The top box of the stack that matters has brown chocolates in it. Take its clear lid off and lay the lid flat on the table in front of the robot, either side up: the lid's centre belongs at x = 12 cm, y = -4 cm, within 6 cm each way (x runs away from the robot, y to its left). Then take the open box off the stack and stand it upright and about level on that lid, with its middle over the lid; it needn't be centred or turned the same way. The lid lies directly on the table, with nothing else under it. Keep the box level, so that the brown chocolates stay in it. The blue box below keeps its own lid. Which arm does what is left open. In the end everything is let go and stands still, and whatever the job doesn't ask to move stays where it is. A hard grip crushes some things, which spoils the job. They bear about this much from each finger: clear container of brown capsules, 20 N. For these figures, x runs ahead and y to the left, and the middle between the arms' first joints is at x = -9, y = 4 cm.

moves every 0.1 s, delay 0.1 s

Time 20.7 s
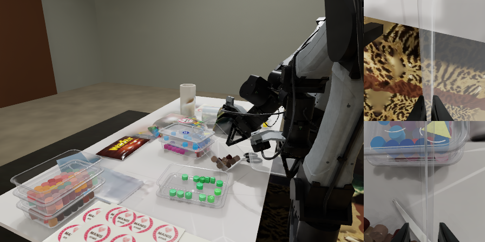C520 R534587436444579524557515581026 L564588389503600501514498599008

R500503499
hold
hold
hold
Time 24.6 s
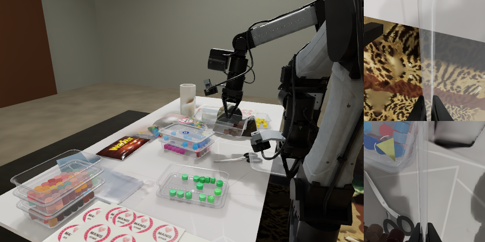C520 R538573458486599492529512595005 L564588389503600501514498599008

R513497499490487492500
R510497496491490493500
R507498494493494496500
R503497493494496497500
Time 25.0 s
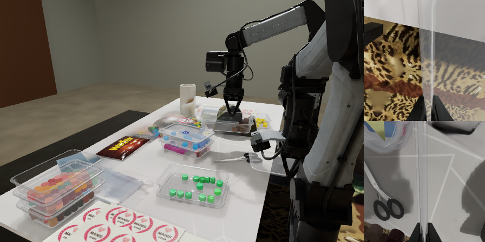C520 R541573461495599487519514597005 L564588389503600501514498599008

R501497493494498498500
R500497493494499499500
R499497494494499499500
R499498494494500499500
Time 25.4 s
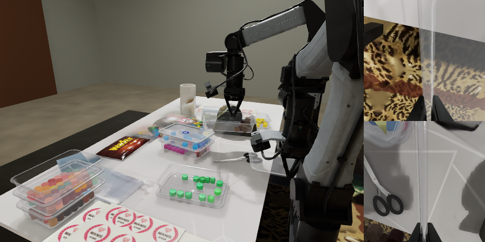C520 R542573460497599486517515597005 L564588389503600501514498599008

R499498494495500499500
R499499495497500499500
R500499497
hold
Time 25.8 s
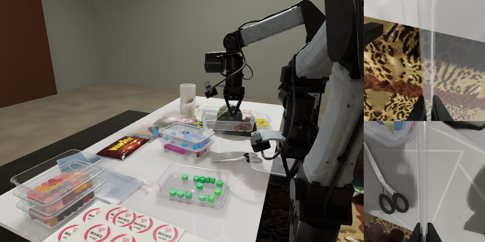C520 R542573459498598482517519597005 L564588389503600501514498599008

hold
hold
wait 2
L496501502500499497500
L492502504499499494500
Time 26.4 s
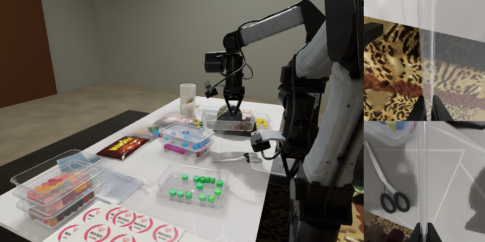C520 R542572459498598481517519597005 L564588389503600501514498599008

L485505508498499492500
L481507512498501491500
L479510516498502491500
L478510522501503491500
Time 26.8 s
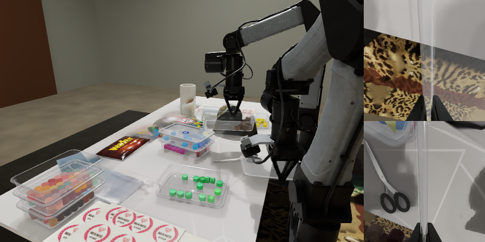C520 R542573459498598481517519597005 L558590388510599496509503600008

L481510523503504491500
L485511522503504492500
L490509518504504494500
L493506517504504497500
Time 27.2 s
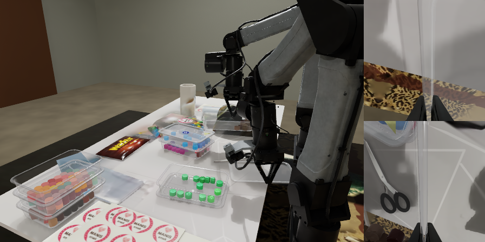C520 R542573459498598481517519597005 L552595391518598494508505600008

L496502514505503499500
L497501512504502499500
L497500511503501499500
L497500509
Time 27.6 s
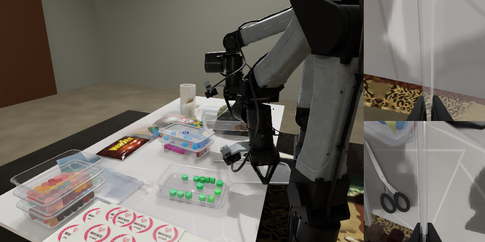C520 R542573459498598481517519597005 L551596393519598495510503599008

L498500509
L498499509
L498499508
L498499505
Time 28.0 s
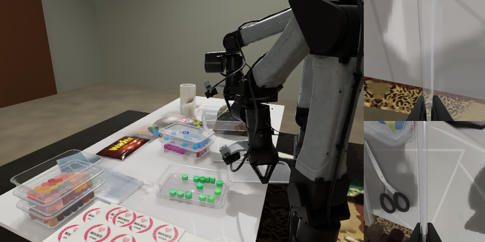C520 R542573459498598481517519597005 L551596394520598496511502599008

L499500502
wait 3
L500504500500500501500
L499507501
L499509501
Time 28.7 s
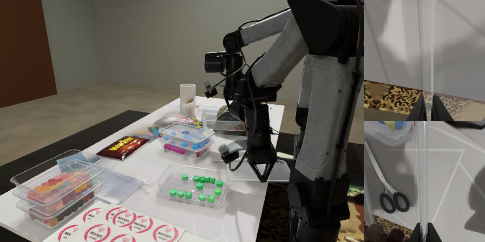C520 R542573459498598481517519597005 L550596396520598497511501599008

L498511500
L497509500
L496508500
L495505501
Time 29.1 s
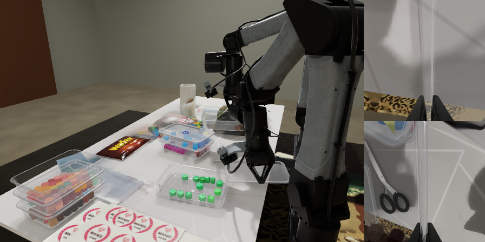C520 R542573459498598481517519597005 L550598397520598497511500599008

L494503503
L495502505
L495501506
L496501507
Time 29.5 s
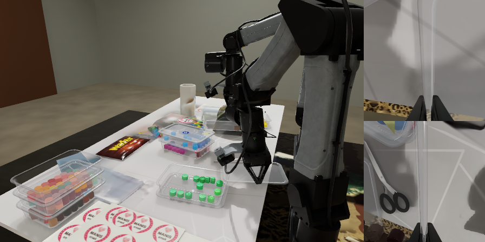C520 R542573459498598481517519597005 L548599399520598497511501599008

L496501507
L497501506
L498501504
L499500501
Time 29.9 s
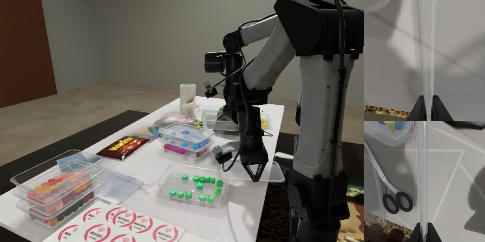C520 R542573459498598481517519597005 L547599401520598497511500599008

hold
L499500496
L499500493
L499500493
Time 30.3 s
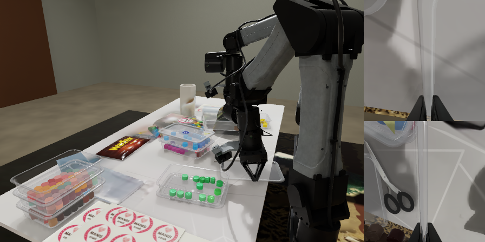C520 R542573459498598481517519597005 L547599402520598497511500599008

L500500493
L501500493
L501500493
L501500493
L501500493
L501500494
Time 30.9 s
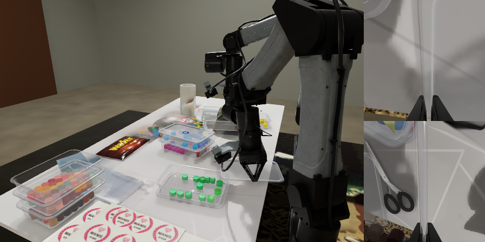C520 R542573459498598481517519597005 L547599402520598497511500599008

L501500495
L500500497
hold
hold
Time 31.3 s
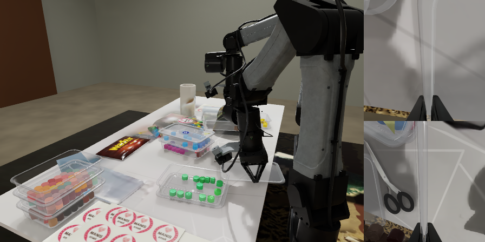C520 R542573459498598481517519597005 L547599400520598497511501599008

hold
L501500499500498501500
L501500499500496501500
L503500500501493501500
L503500503501491501500
L503500505501490501500
L503500508501489501500
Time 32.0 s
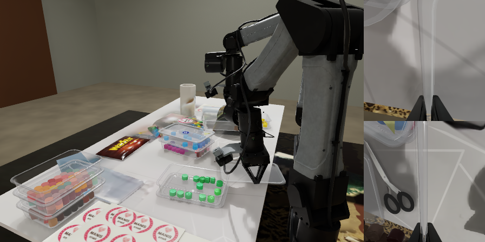C520 R542573459498598481517519597005 L547599399519598497506502600008

L503501509501491501500
L503501510502493500500
L502501509502495500500
L501501509502497500500
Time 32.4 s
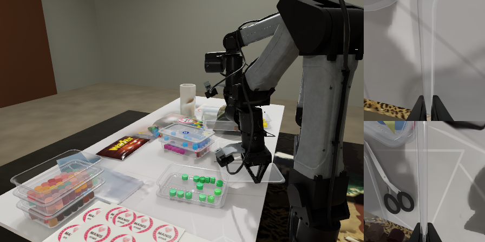C520 R542573459498598481517519597005 L548599400519598498499502600008

L502501508
L502501508
L502501505
L501501503
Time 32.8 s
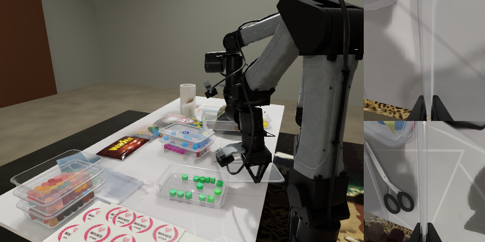C520 R542573459498598481517519597005 L548599400519598499497502600008

L501501502
hold
L501500502
L501500502
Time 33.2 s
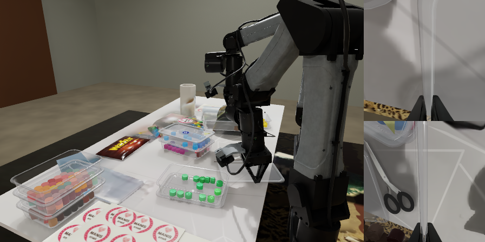C520 R542573459498598481517519597005 L548600400519598500497501600008

hold
hold
L502500502500498500500
L503500504500497500500
